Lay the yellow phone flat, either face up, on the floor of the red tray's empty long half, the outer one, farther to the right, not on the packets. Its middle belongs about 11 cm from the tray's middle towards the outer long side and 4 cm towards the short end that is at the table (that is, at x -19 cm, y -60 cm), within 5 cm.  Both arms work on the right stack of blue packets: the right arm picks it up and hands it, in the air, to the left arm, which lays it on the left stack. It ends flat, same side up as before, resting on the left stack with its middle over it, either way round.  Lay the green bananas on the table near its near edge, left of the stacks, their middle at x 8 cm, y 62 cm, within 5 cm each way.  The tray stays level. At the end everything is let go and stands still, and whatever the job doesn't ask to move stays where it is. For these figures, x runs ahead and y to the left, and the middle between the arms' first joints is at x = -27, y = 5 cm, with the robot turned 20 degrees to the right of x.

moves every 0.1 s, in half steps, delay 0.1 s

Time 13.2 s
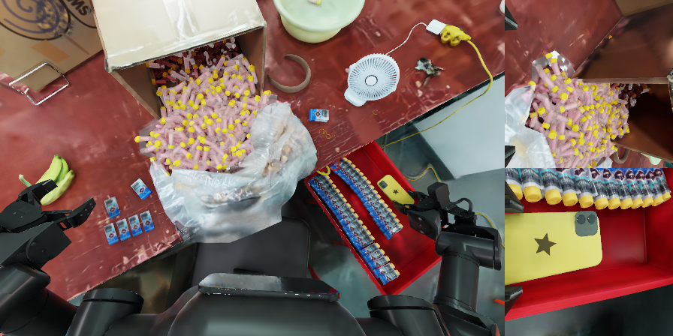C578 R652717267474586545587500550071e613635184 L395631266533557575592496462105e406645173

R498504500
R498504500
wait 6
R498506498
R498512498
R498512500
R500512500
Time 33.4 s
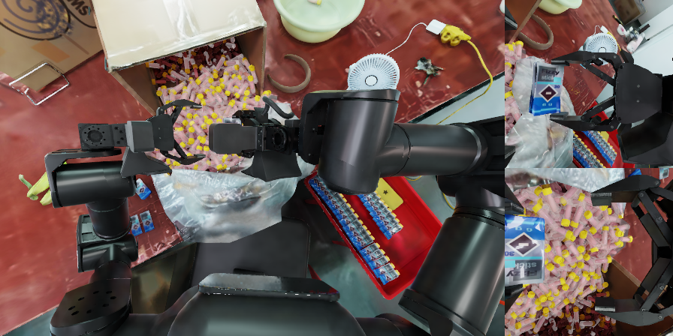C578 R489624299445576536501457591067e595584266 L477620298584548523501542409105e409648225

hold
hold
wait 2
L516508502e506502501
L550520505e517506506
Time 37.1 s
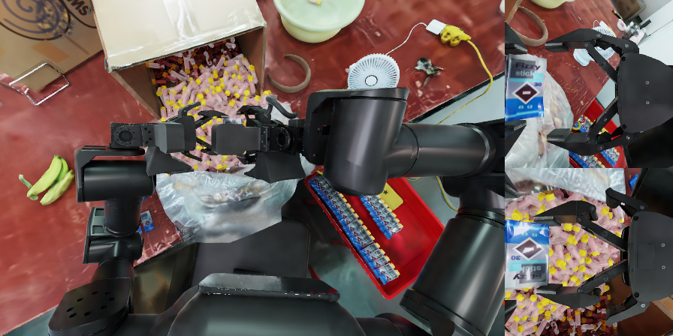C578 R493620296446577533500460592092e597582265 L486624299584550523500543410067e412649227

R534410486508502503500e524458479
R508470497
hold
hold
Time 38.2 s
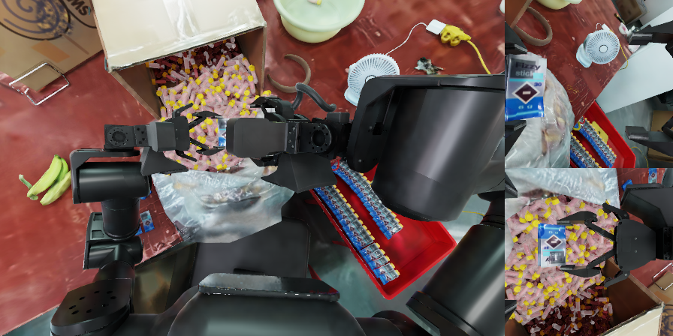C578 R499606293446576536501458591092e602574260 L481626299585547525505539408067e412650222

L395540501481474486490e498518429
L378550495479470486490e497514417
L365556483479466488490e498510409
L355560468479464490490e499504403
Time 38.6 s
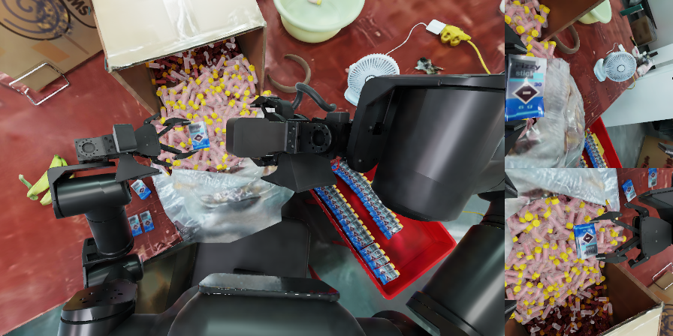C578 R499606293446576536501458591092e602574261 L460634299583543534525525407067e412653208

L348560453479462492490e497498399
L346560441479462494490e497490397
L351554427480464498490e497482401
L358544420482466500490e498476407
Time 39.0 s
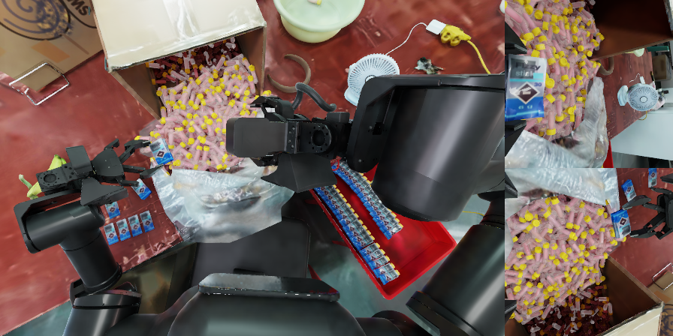C578 R499606293446576536501458591092e602574261 L430646289576545548549509413067e411652188

L372532418484468502490e499472415
L390522421485472504490e500472428
L411514430487478505490e501474440
L435508447491484505490e501478456
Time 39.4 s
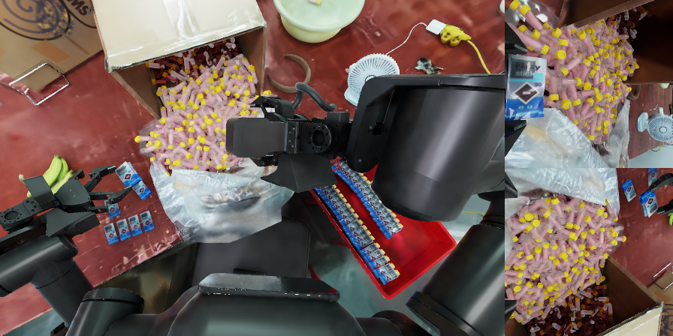C578 R499606293446576536501458591092e602574261 L406652273564552557566501425067e411647172

L461502468496490504490e501486474
L483500486e501496490
L494500495
hold
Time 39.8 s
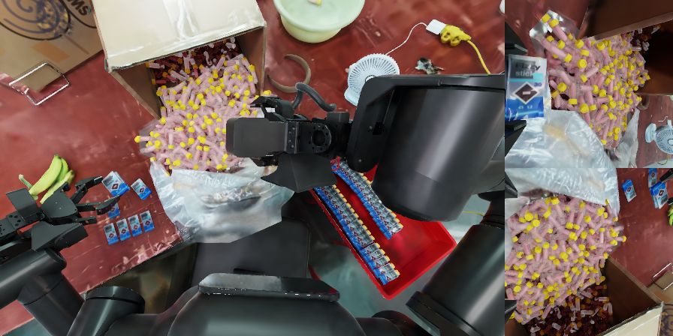C578 R499606293446576536501458591092e602574261 L400653267560555559570500429067e411645167

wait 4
L498512502e504502500
L493544505e510506501
L491584509e518510502
L497612508500502498490e522514502
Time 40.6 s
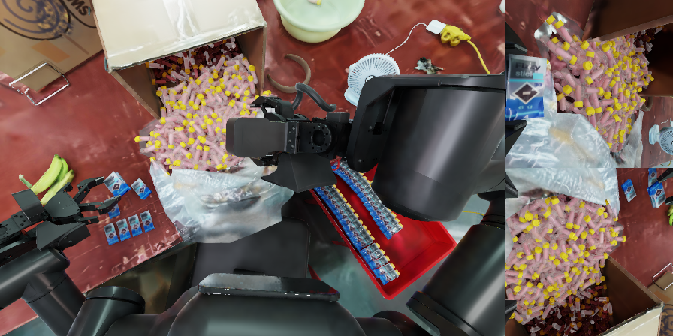C578 R499606293446576536501458591092e602574261 L398658268559555559570501429067e413646167

L510620503498504496490e524514503
L519608496496504496490e520512504
L517574496e514508502
L508532499e506504501
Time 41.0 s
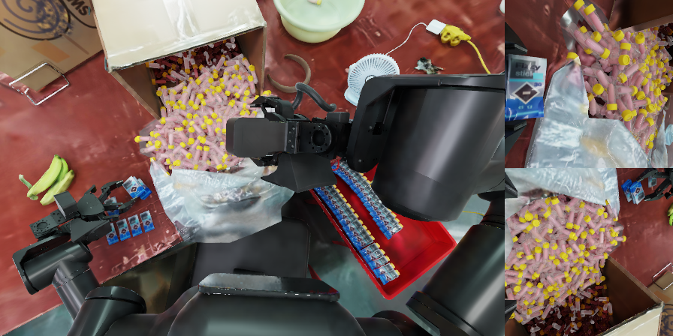C578 R499606293446576536501458591092e602574261 L399680268561554558569500427067e417648167

L504506500
L502500502
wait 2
L502502502
L502504502
L502504502e481486488
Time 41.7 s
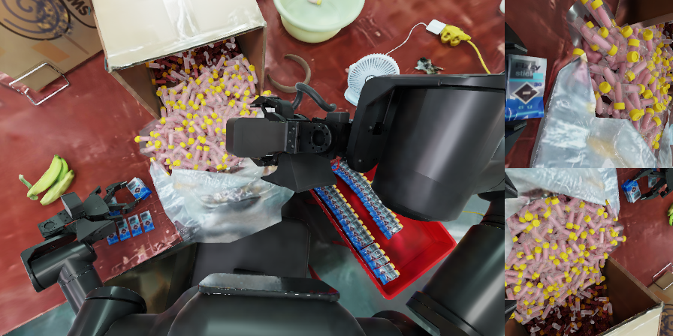C578 R499606293446576536501458591092e602574261 L400682268561554557569499427067e417648167

L502504502e477482485
L502508496
L502508498
L500504500
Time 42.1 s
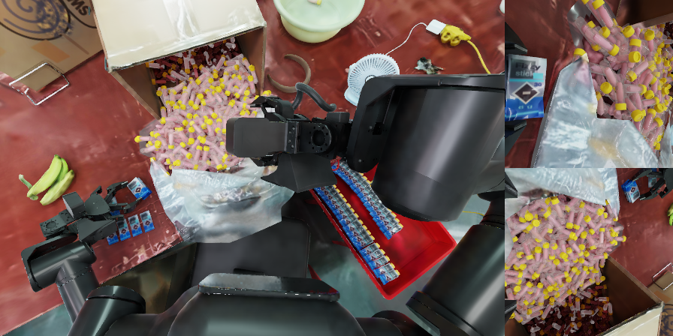C578 R499606293446576536501458591092e602574261 L400683268561554558569500427067e415646166

L500504500
L500504500e485488492
L502506502e483486492
L502508498
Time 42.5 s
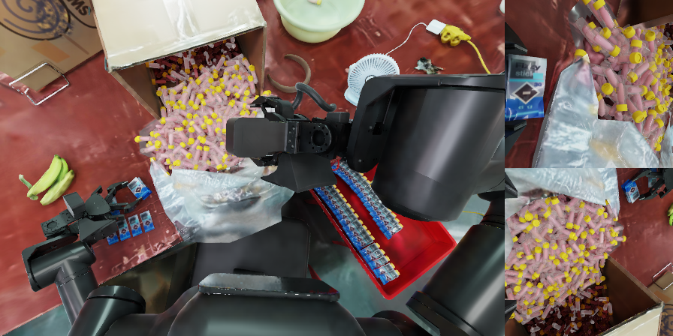C578 R499606293446576536501458591092e602574261 L400684268561554558569500428067e414645165

L500500500
hold
hold
hold
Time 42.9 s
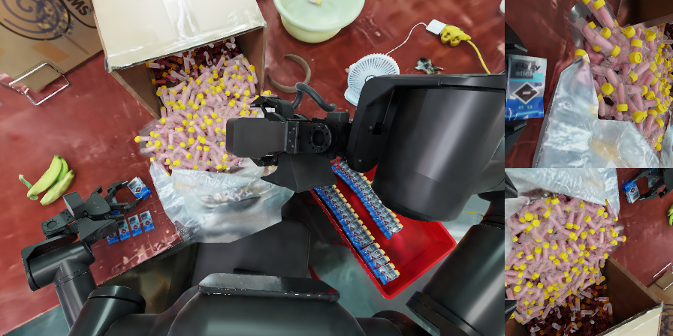C578 R499606293446576536501458591092e602574261 L400684268561554558569500427067e413644165

hold
L500502500502500500520
L500502500502500500520
L502500500500500500516
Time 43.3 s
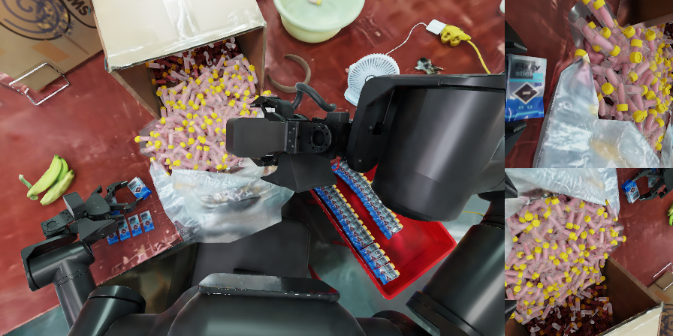C578 R499606293446576536501458591092e602574261 L400684268561554558569500427075e413644165

L502500500500500500505
hold
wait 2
L496486498
L491472493
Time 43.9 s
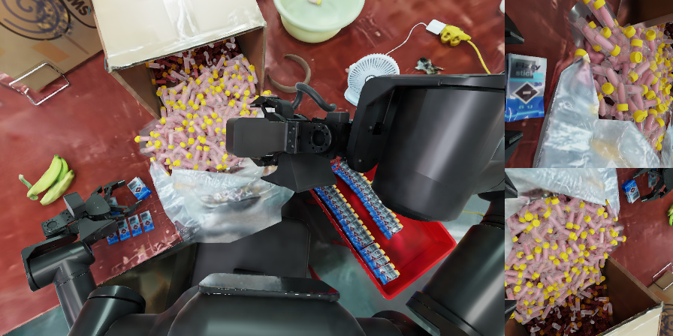C578 R499606293446576536501458591092e602574261 L400684268561554558569500427085e412644164

L469446491495496506500
L449430490493492509500
L427426502488488517510
L413434508483484522510
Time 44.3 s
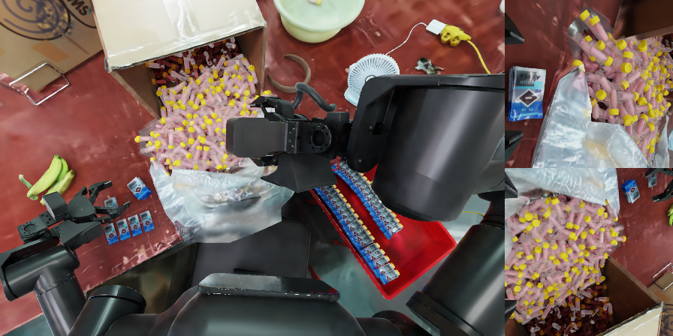C578 R499606293446576536501458591092e602574261 L392674266557559557572499430086e408641163

L410436512483484524514
L414440511483484522509
L439456509486488515507
L461470506491492509500
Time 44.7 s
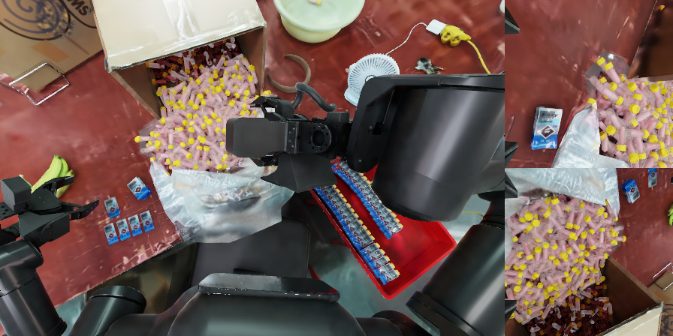C578 R499606293446576536501458591092e602574261 L375662268540574555579502439101e397634167

L482488502495496506500
L492494501
hold
hold
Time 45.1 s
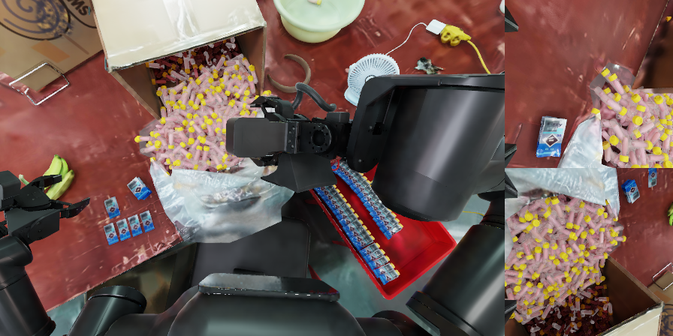C578 R499606293446576536501458591092e602574261 L372660269536576553580503441103e393631169

L489502505e495500506
L460514516495494506500e485498525
L424528528489488511500e471494547
L398536535482486516500e459488566
L374536532477482522500e453480577
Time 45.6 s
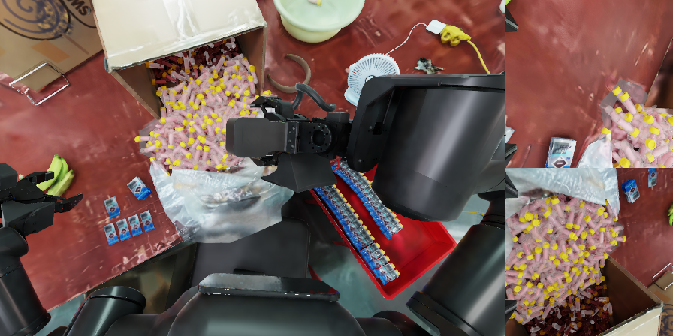C578 R499606293446576536501458591092e602574261 L361663273528582550583506445103e389630175

L363526523475478525500e455470580
L358512511473476525500e457464576
L369498500475478525500e464462567
L394490492482482520500e474466549
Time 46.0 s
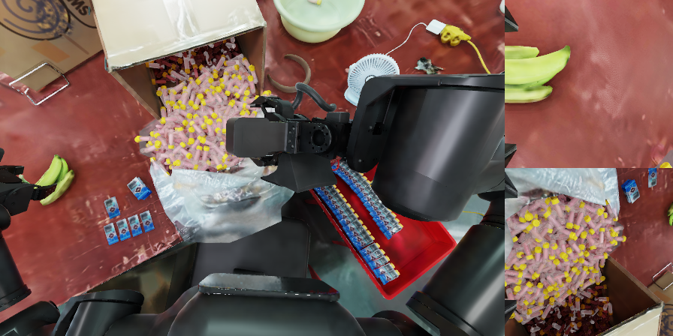C578 R499606293446576536501458591092e602574261 L332667276504593537589513456103e381624189

L437492491489488513500e485478529
L474498495495494506500e495492511
L496502500
hold
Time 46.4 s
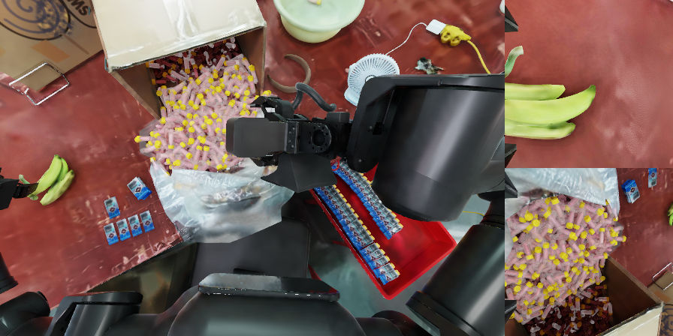C578 R499606293446576536501458591092e602574261 L321665275494595531590518461103e378620194

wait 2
L516526500e509514495
L548572499e526544485
L563586499e532552483
L540548500e517528492
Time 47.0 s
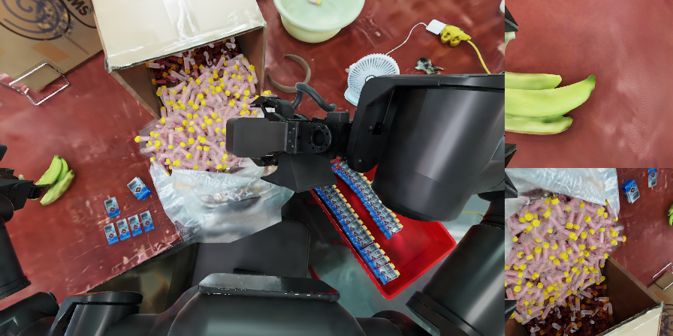C578 R499606293446576536501458591092e602574261 L326674275494595531591518462103e380624193

L510506503
L500496502
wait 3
L497518508e501504510
L496556520e506512523
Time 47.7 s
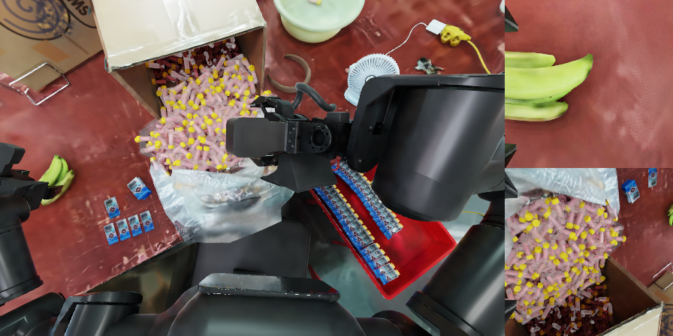C578 R499606293446576536501458591092e602574261 L329678275494595531591518462103e383628192

L502570520e507514527
L505544507e504510515
L504512500
hold
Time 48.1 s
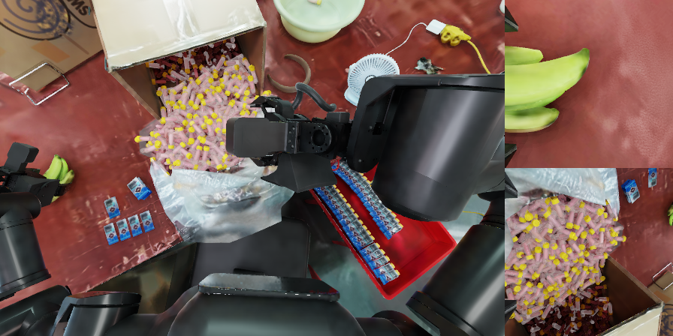C578 R499606293446576536501458591092e602574261 L328687278494595531591518462103e383629196

hold
hold
L502502500500498498460
L502502500500498498460
L500502500500500500460
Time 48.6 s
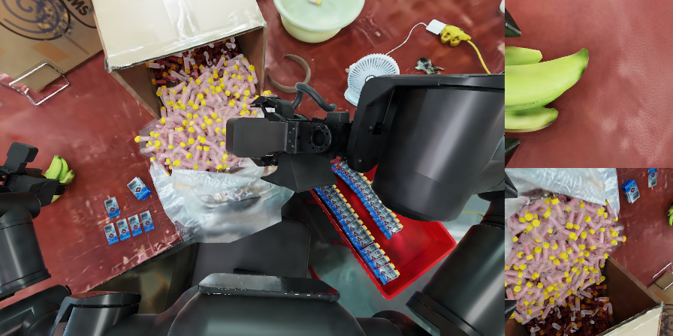C578 R499606293446576536501458591092e602574261 L329686278494595531591518462089e383629196

L500504498500500500469
L500504498498500500469
L500504498498500500469
L500504498
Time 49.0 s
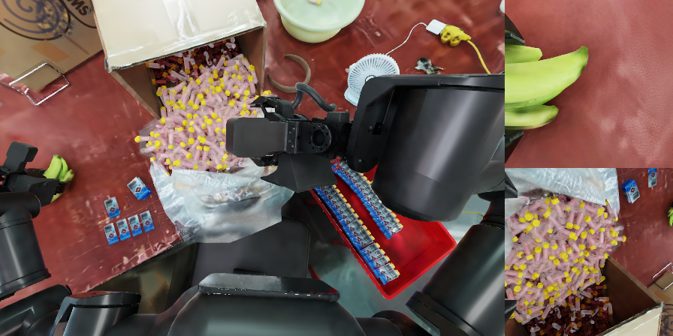C578 R499606293446576536501458591092e602574261 L329686278494595531591518462083e383629195

L500504498
L500504498
L500504498
hold
L504488486e502500486
L512456461e501494458
L517424441e501488436
L511426453502500502474e500486444
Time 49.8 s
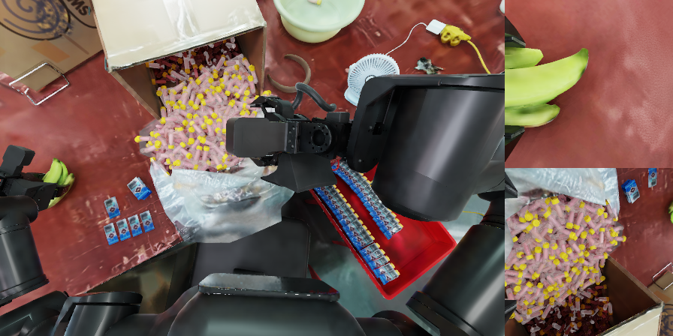C578 R499606293446576536501458591092e602574261 L331682273496596529591516462077e383629192

L500456482504500504477e499490474
L498486496502500502477
L500498498500500500491
hold
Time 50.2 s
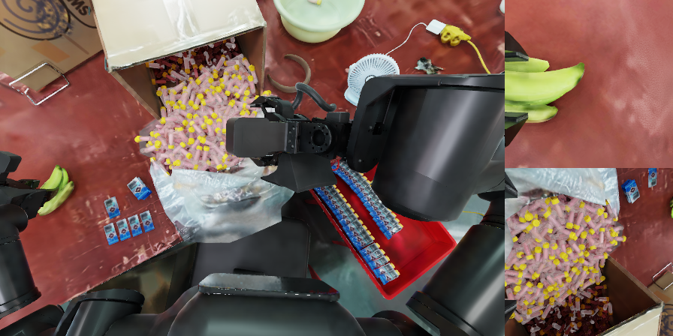C578 R499606293446576536501458591092e602574261 L331675269494595530591517462052e383627186

hold
hold
L502496500502500500507
L500494500502500500506
L500490496500500500521
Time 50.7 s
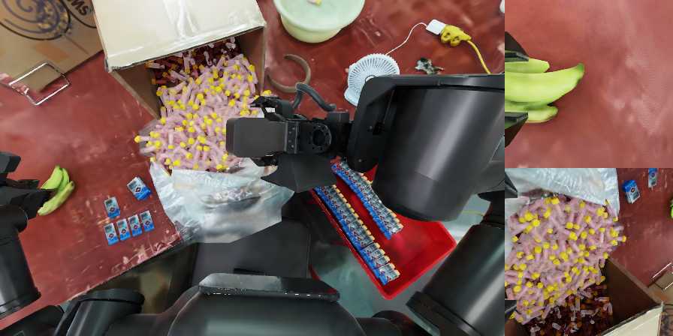C578 R499606293446576536501458591092e602574261 L332674269494595530591518462054e383627185

L501484494498500500518
L499480494492502499527
L497476494486504498518
L495478491482504500522
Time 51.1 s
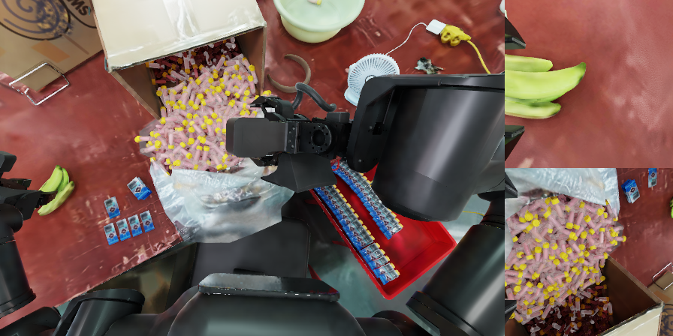C578 R499606293446576536501458591092e602574261 L332671267496596527591515461081e382624186

L495482487478502500514
L495488489482502500513
L495492493488502501507e481462508
L498500496494500499500e488474501
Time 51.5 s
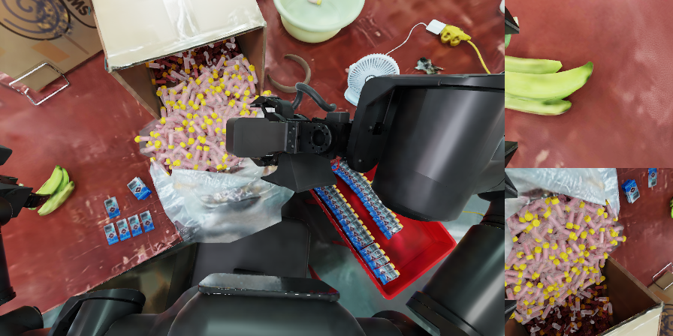C578 R499606293446576536501458591092e602574261 L331667266497599515590509457101e377617189

hold
hold
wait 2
L496528502e502506504
L489590509500504500500e508522515
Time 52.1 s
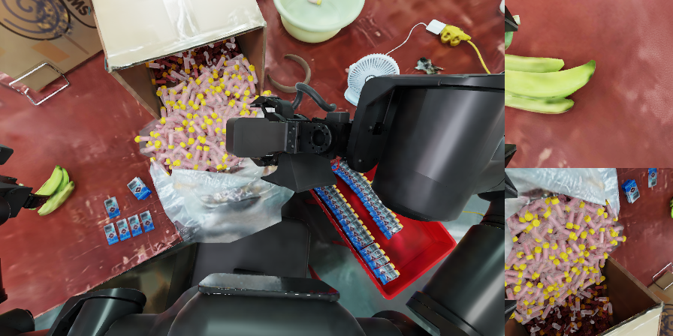C578 R499606293446576536501458591092e602574261 L331668266496599514590509457103e376615189

L495640511498508498500e513536524
L504624504496506498500e512532521
L506558501e507514511
L502512502
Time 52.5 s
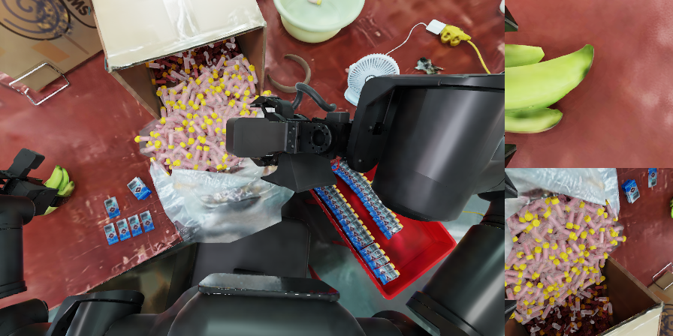C578 R499606293446576536501458591092e602574261 L330689267497599513588509454103e378620193

hold
hold
hold
L502500502500500500460
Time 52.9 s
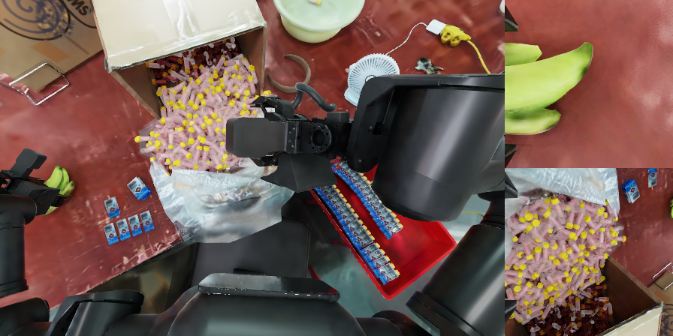C578 R499606293446576536501458591092e602574261 L330690267497599513588509454103e378620193

L502500500500500500460
L500500500500500500460
L500500500500500500468
L500500500500500500468
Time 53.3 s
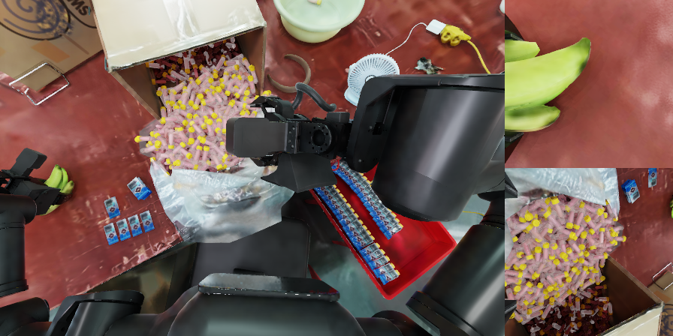C578 R499606293446576536501458591092e602574261 L330689268497599513588509454082e378620193

L500502500500500500468
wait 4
L500494498
L500490496
L503480488
